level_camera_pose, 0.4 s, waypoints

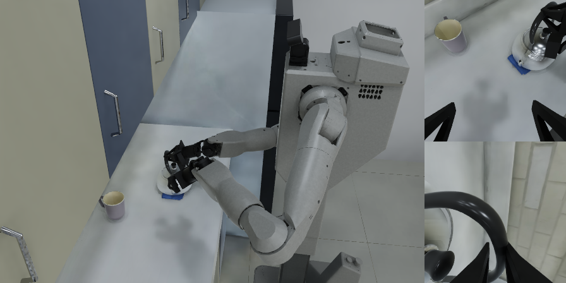R -206 1156 1563, -93 36 12, -36 -93 -1, 17. L -133 1077 1300, -50 71 50, 71 0 71, 88. Base. Camera 1325, 0 56 83, 100 0 0
R449789641407536512464407499017 L467769575450571550571500571088 B500500500

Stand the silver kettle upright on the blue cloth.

R449789640407535512465406499042 L467769575450571550571500571090
